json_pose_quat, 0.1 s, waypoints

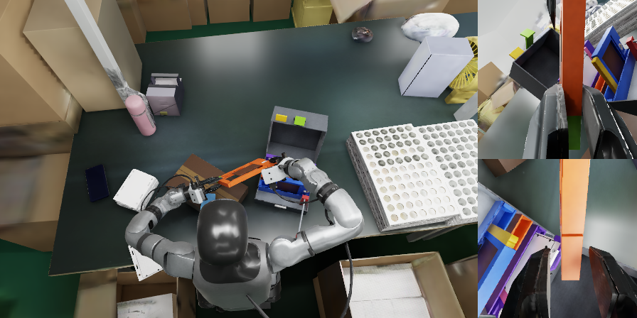R 320 -146 227, 50 42 -75, 73 27 63, 29. L 283 37 191, 27 -96 10, -72 -27 -63, 14. Camera -131 -30 1120, 47 0 -88, -5 -100 -2
{"right": {"position": [0.320, -0.146, 0.227], "rotation": [0.104, 0.505, 0.789, 0.334], "gripper": 0.029}, "left": {"position": [0.283, 0.037, 0.191], "rotation": [0.220, 0.368, -0.561, 0.708], "gripper": 0.014}}

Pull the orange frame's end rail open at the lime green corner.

{"right": {"position": [0.311, -0.152, 0.239], "rotation": [0.102, 0.501, 0.792, 0.334], "gripper": 0.030}, "left": {"position": [0.283, 0.037, 0.190], "rotation": [0.218, 0.371, -0.562, 0.706], "gripper": 0.000}}
